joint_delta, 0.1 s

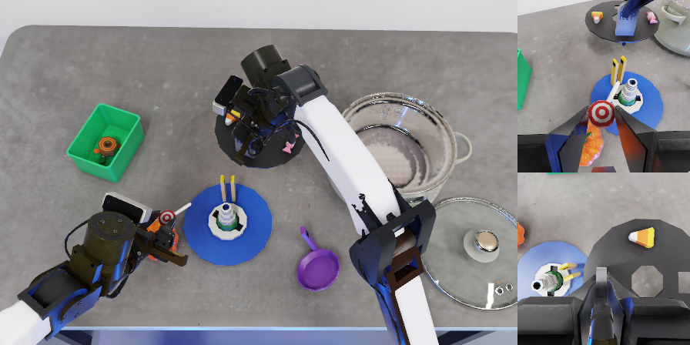R joints 31 131 138 -72 -12 -30, 439 -2 168, 21 37 -91, 89 -46 2, 10. L joints -37 56 37 -16 -9 -5, 277 134 164, 72 -35 -60, -43 -90 1, 29. Camera -39 -15 904, 48 -2 -88, -1 -100 1

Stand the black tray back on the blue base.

R522453450488480460490 L562461539410560546471
